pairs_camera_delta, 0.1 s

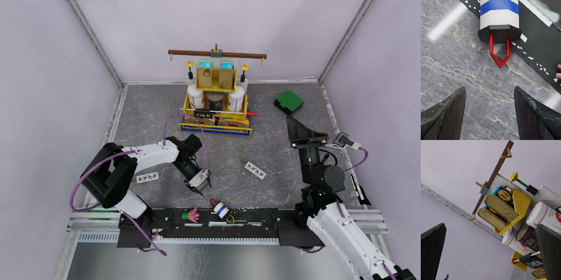R 262 -60 639, -9 -99 10, 40 6 92, 83. L -17 198 794, 64 75 17, -70 66 -27, 43. Camera 857, -3 -49 -87

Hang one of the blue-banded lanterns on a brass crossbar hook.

R: position x=+0 y=+0 z=+0 grip=+1 | L: position x=+4 y=+17 z=-3 rotation rx=-3.9 ry=-0.3 rz=+0.4 grip=+1
